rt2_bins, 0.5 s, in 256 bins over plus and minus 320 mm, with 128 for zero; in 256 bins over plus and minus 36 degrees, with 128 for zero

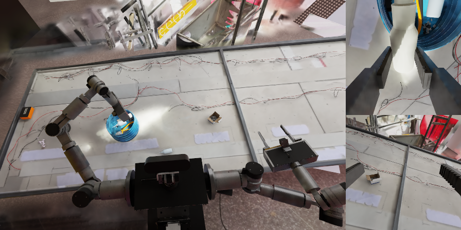R 176 -467 431, 93 3 -35, 13 -96 26, 92. L 426 243 215, 7 -10 -99, 87 49 1, 25. Camera -94 -22 1174, 46 -2 -89, -8 -100 -2

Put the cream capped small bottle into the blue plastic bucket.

0 128 128 128 128 128 128 0 125 144 75 130 129 126 255
